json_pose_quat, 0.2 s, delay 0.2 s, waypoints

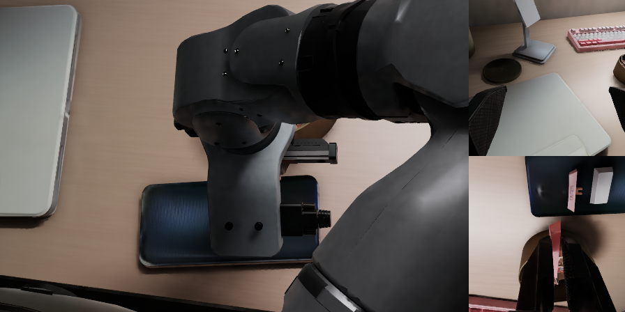R 205 -63 87, 3 4 -100, -12 99 3, 7. L 169 279 190, 90 -36 -26, -36 -93 3, 82. Camera 20 -212 708, 28 27 -92, 17 -96 -23
{"right": {"position": [0.205, -0.063, 0.087], "rotation": [0.017, -0.060, 0.998, 0.017], "gripper": 0.007}, "left": {"position": [0.169, 0.279, 0.190], "rotation": [0.125, 0.781, -0.137, 0.597], "gripper": 0.082}}

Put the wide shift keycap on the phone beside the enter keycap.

{"right": {"position": [0.186, -0.071, 0.072], "rotation": [0.009, -0.056, 0.998, 0.011], "gripper": 0.000}}
